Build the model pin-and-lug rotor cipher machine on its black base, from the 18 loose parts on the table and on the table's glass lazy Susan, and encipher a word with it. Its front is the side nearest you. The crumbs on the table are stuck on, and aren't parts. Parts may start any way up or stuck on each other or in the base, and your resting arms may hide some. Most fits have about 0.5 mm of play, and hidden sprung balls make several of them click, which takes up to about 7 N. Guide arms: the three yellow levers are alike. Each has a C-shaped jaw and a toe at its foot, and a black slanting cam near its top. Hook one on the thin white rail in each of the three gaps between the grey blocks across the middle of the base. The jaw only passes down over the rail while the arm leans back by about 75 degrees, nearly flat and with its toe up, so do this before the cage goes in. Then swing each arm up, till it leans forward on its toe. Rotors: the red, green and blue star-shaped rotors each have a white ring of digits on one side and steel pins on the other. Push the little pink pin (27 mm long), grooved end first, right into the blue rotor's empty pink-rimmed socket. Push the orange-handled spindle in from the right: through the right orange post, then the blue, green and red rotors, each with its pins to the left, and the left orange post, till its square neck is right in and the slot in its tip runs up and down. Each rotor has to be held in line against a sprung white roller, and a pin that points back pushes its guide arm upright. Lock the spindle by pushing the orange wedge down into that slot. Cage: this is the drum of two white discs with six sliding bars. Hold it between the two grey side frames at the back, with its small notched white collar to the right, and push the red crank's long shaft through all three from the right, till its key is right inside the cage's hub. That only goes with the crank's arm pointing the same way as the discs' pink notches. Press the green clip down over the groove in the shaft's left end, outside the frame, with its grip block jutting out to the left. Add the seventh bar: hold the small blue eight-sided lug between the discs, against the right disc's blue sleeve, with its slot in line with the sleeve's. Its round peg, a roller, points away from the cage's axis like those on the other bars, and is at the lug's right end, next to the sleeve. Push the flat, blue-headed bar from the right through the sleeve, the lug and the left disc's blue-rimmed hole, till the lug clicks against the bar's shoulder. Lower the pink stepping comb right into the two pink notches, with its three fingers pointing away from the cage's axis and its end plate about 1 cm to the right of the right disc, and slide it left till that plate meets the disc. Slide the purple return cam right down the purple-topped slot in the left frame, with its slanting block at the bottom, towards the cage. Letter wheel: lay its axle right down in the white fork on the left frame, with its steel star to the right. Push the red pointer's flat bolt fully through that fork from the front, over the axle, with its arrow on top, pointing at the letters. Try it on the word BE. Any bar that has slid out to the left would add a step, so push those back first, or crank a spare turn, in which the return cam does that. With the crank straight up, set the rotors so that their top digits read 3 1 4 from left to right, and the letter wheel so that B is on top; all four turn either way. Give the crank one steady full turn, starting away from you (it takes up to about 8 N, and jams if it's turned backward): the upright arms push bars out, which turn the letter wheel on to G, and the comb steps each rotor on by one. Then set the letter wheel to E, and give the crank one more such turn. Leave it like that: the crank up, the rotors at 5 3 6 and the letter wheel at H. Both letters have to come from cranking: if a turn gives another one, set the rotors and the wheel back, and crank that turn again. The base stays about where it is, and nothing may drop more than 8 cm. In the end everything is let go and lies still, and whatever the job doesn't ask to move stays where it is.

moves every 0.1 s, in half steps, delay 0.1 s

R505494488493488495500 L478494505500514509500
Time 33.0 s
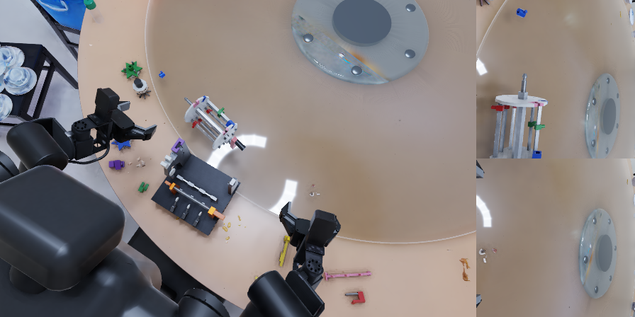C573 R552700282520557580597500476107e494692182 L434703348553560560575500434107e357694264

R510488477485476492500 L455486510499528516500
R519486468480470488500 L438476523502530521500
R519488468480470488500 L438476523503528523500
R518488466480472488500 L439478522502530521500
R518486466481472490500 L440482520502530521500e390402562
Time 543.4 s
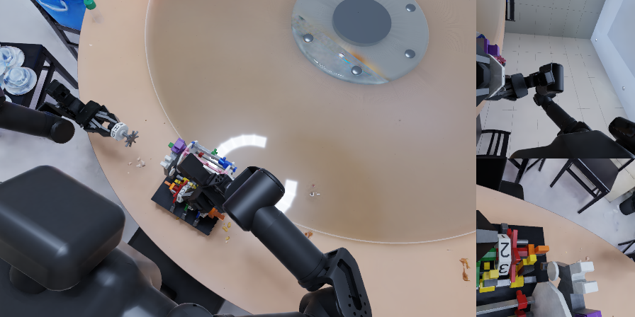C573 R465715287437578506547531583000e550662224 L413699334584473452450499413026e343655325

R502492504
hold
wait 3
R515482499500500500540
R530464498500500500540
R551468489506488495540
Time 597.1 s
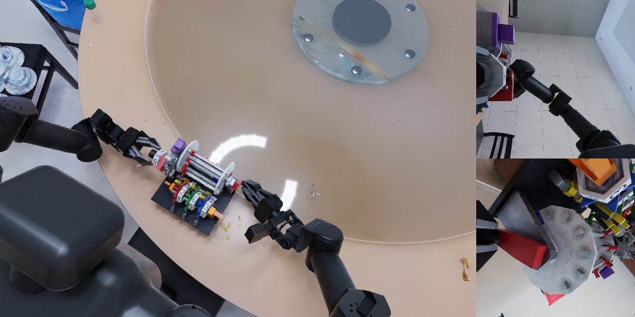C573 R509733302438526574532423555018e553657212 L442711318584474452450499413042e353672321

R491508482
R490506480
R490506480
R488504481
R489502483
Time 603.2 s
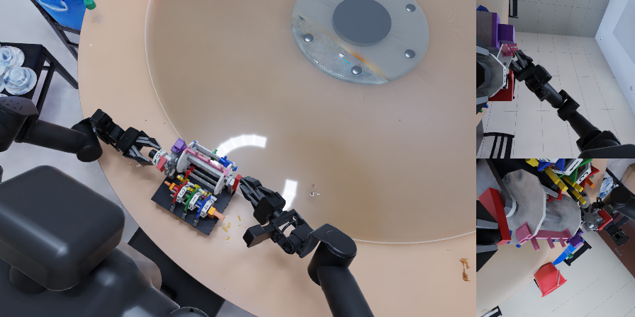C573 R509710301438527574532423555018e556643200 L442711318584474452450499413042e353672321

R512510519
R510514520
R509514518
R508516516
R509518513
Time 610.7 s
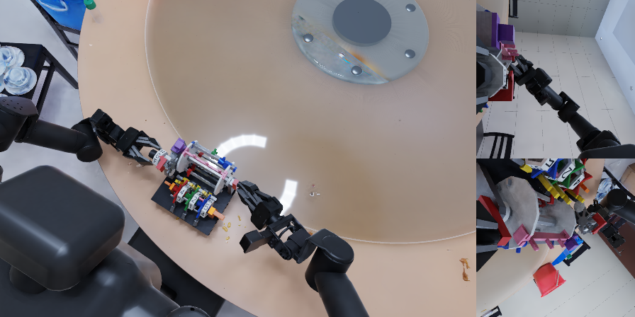C573 R507709297438527574532423555017e556642196 L442711318584474452450499413042e353672321

hold
hold
hold
L500500500500500500460
L500500500500500500460
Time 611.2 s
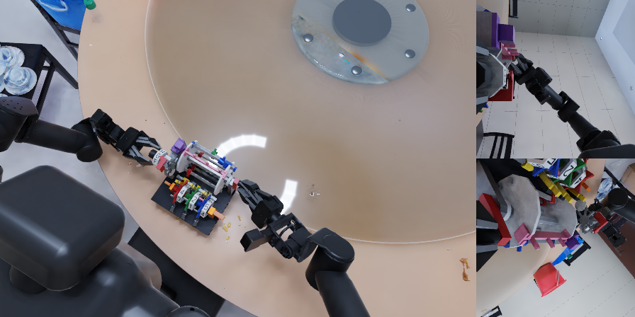C573 R507709297438527574532423555017e556642197 L442711318584474452450499413031e353671321

L500500500500500500470
L500500500500500500475
L500500500500500500475
L500500500500500500475
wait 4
L500500500487500509490
L500500500473500516490
L498500501465500520490
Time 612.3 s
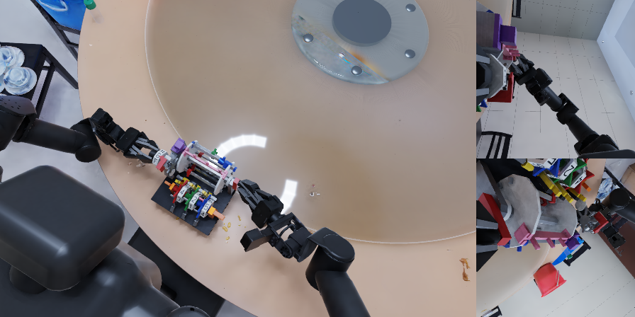C573 R507709297438527574532423555017e556642197 L442711318585474454450488414026e351669321

L498500501465500520490
L500500500465500520490
L500500500467500519490
L500500500467500519490
L500500500465500520490
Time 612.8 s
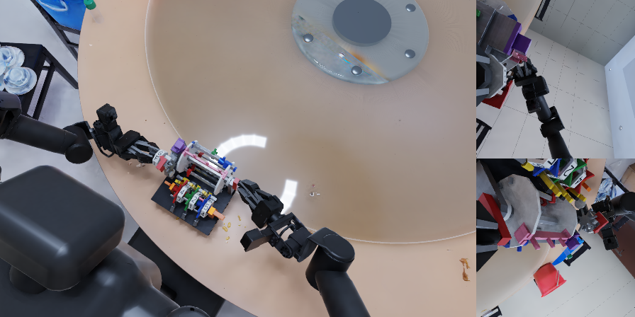C573 R507709297438527574532423555017e556642197 L442711318589477461455454423026e345663322

L500500500466500522490
L501500502468500521490
L501500502467498519490
L501500502465498520490
L501500502465500520490
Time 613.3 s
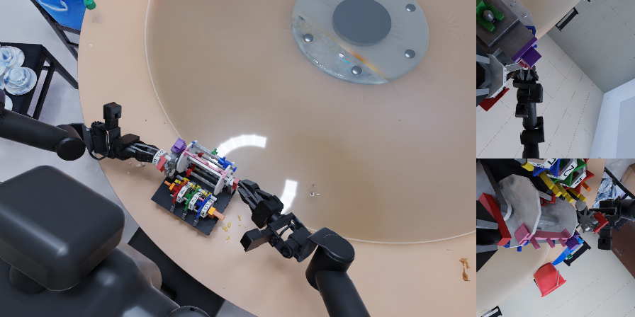C573 R507709297438527574532423555017e556642197 L442711318593482468466426442026e340656322

L501500502468500521490
L501500502468500521490
L501500502467500519490
L501502502467498519490
L501502502468498521490
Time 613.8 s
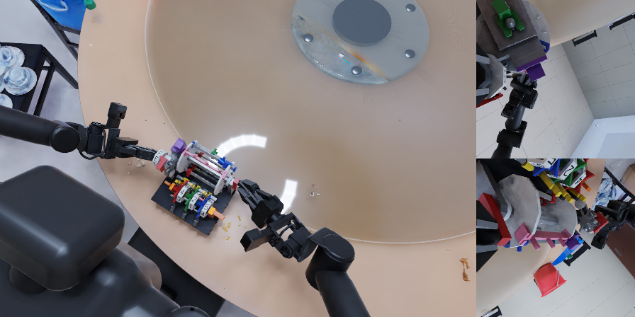C573 R507709297438527574532423555017e556642197 L441711318595489472480407469026e337650322

L501502502468500521490
L502502504468500521490
L502502504468500521490
L502502504468500521490
L502502504482500514490
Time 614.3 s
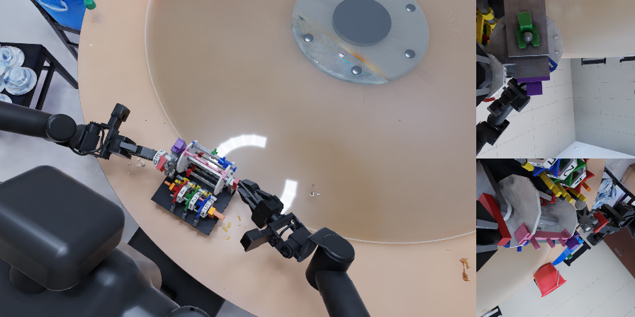C573 R507709297438527574532423555017e556642197 L441711317596499474499400500026e335646322

L502502504
L500502504
L499502503
L501502502
L501502502
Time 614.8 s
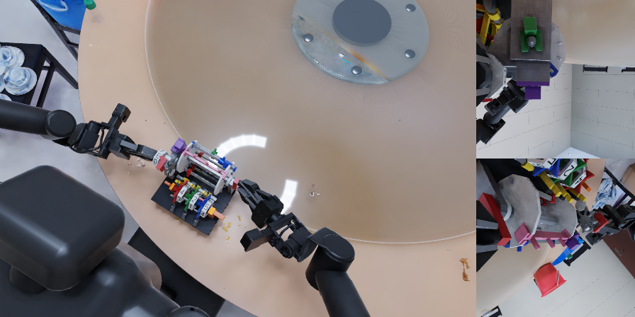C573 R507709297438527574532423555017e556642197 L441711317596500474500400501026e335645322

L499502503
L499502503
L501502502
L501502502
L501502502
L499502503
L499502503
L501502502500500500517
L501502502500500500517
L501502502500500500515
L500498500500500500505
hold
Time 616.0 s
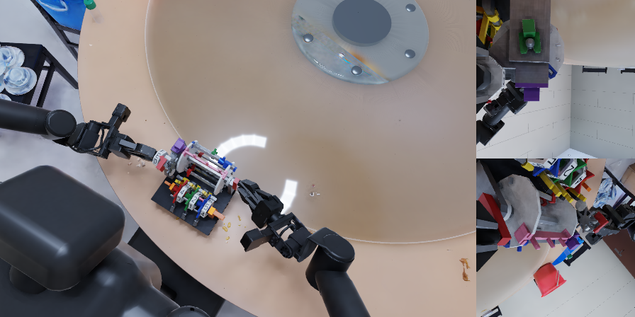C573 R507709297438527574532423555017e556642197 L442711318597501474501400501042e335645322

hold
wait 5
R501500502
R503500505
R507502510
R508502512
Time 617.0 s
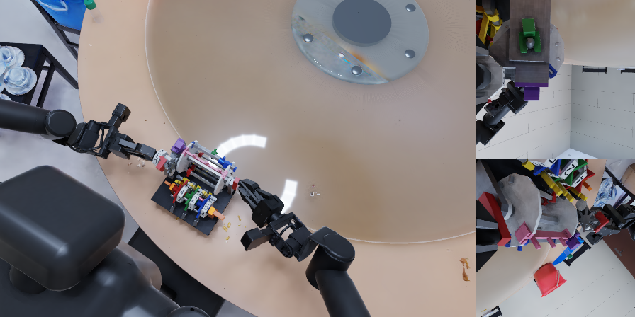C573 R507709298438527574532423555017e556642198 L442711318596500474501400501042e335645322

R510504515
R512506519
R513510520
R512510519
R511512517
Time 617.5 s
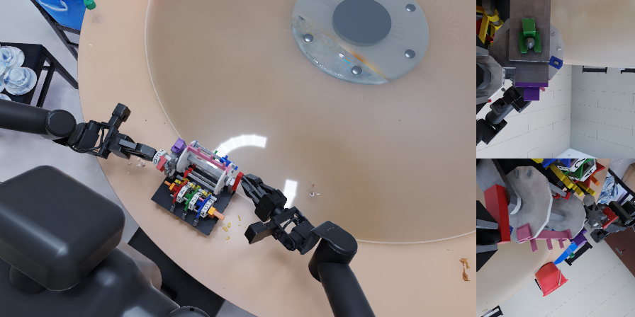C573 R510712303438527574532423555017e556645202 L442711318596500474501400501042e335645322

R511514517
R511518517
R510518515
R509520513
R508520512
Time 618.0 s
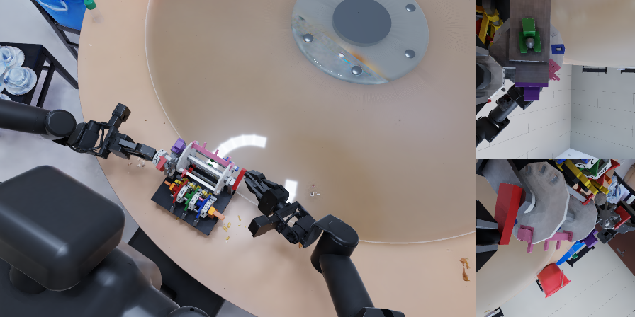C573 R512716306438527574532423555017e556648206 L442711318596500474501400501042e335645322

R506522508
R505522506
R505524504
R505524504
R503524501
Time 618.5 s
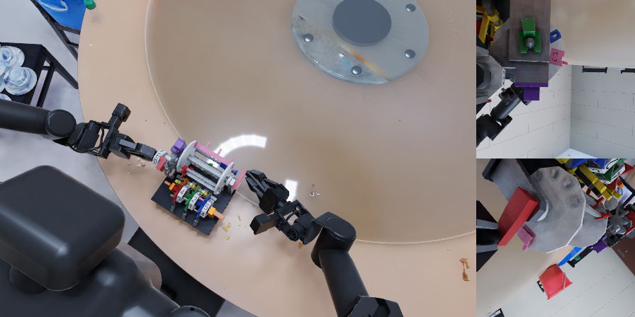C573 R513721307438527574532423555017e555652210 L442711318596500474501400501042e335645322

R500524500
R499524498
R498524496
R497522495
R496520493
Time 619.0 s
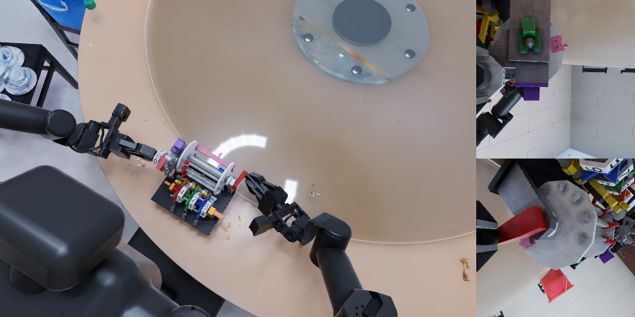C573 R512727306438527574532423555017e554655212 L442711318596500474501400501042e335645322

R496518493
R496516493
R495516491
R494516489
R493516486
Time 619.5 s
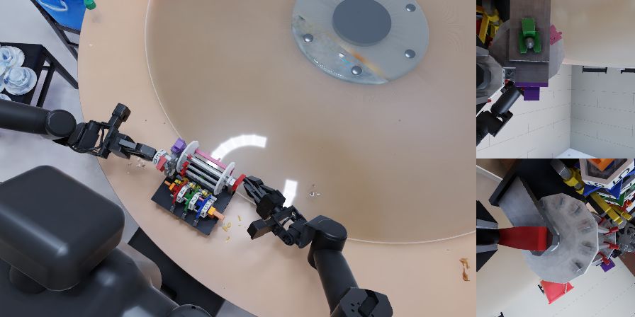C573 R511731304438526574532423555017e553656213 L442711318596500474501400501042e335645322

R493514486
R492514484
R491514482
R490512480
R490510480
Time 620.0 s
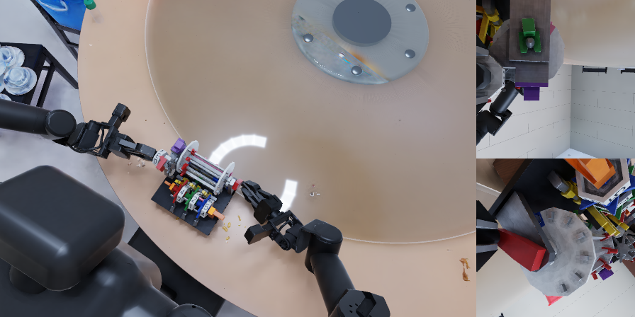C573 R509733301438526574532422554017e553657211 L442711318596500474501400501042e335645322

R489508479
R489506479
R489504479
R490502480
R490500480
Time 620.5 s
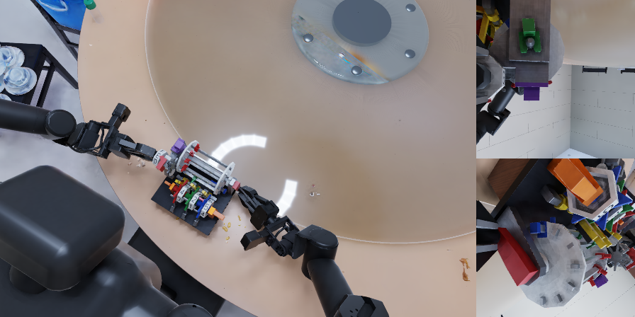C573 R506734296438527574532423555017e553656209 L442711318596500474501400501042e335645322

R492498484
R493498486
R496498493
R496498493
R495496491
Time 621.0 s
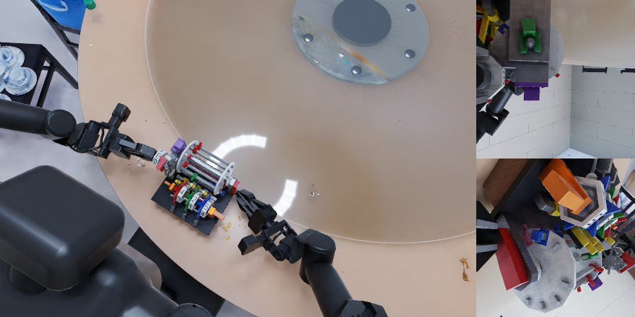C573 R505734294438527574532423555017e553656207 L442711318596500474501400501042e335645322

R494496488
R494496489
R497498495
hold
hold
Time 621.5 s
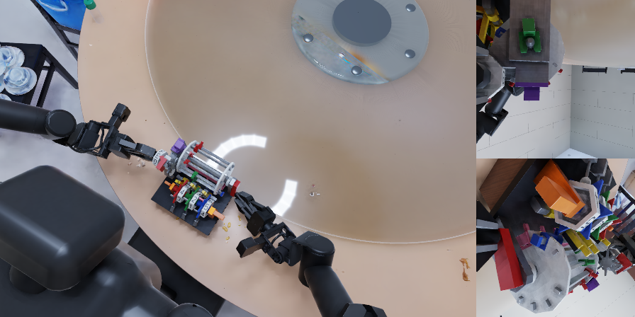C573 R504734293438527574532423555017e553655205 L442711318596500474501400501042e335645322

hold
R495494491
R492490484
R490484480
R491482482
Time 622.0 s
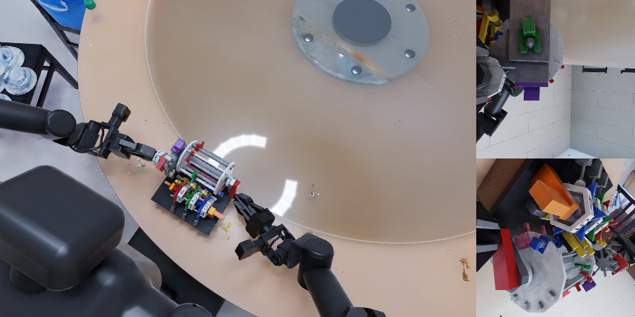C573 R503732290438527574532423555017e554653203 L442711318596500474501400501042e335645322

R492480484
R493478486
R494476488
R494476489
R496474493
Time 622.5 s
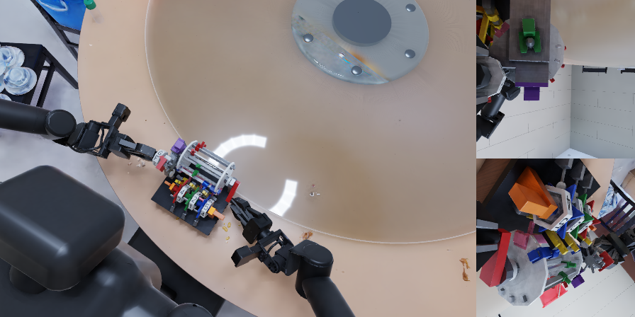C573 R501727287438527574532423555017e554649199 L442711318596500474501400501042e335645322

R498474496
R499472498
R500472500
R502470504
R503468505
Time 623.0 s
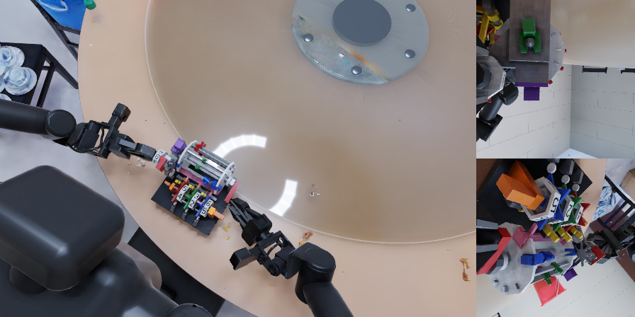C573 R500721286438527574532423555017e554645195 L442711318596500474501400501042e335645322

R505470509
R507472510
R509472513
R510474515
R512476519
